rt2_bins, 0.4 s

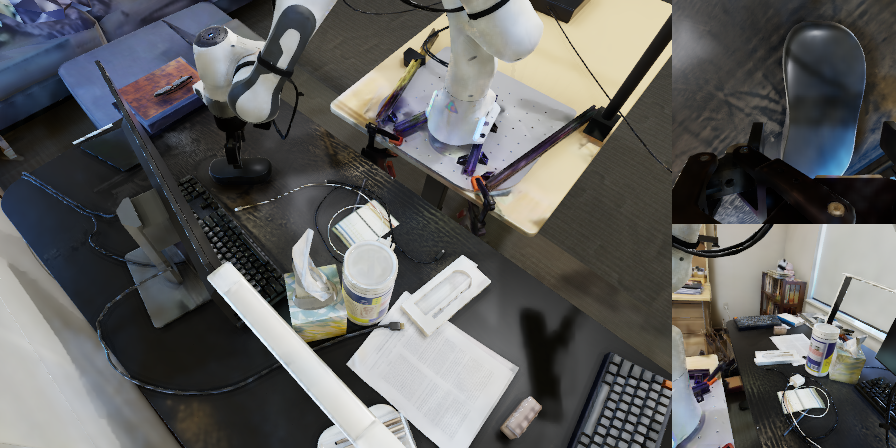R 458 -364 82, 2 -1 -100, 74 67 1, 88. Camera 860 320 951, -40 -35 -85, -66 75 0

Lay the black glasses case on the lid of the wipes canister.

0 130 128 106 128 128 129 1
